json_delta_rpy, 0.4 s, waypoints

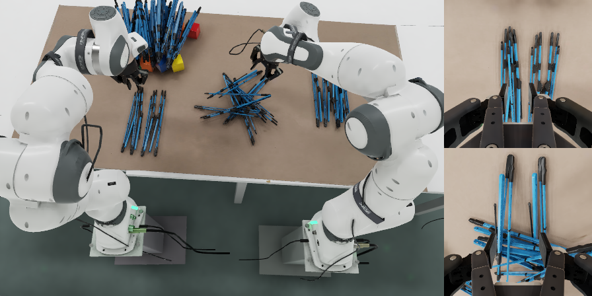R 545 -97 100, 1 34 -94, -66 -70 -26, 54. L 422 359 144, -1 2 -100, 2 -100 -2, 31. Camera -188 -4 1097, 38 2 -93, 7 -100 0

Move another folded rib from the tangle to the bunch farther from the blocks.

{"right": {"position": {"x": 8.4, "y": 37.7, "z": -29.9}, "rotation": {"roll": 1.1, "pitch": 1.0, "yaw": -3.5}}, "left": {"position": {"x": -8.0, "y": 18.3, "z": 27.2}, "rotation": {"roll": -1.2, "pitch": -0.4, "yaw": -1.8}, "grip": 0.34}}
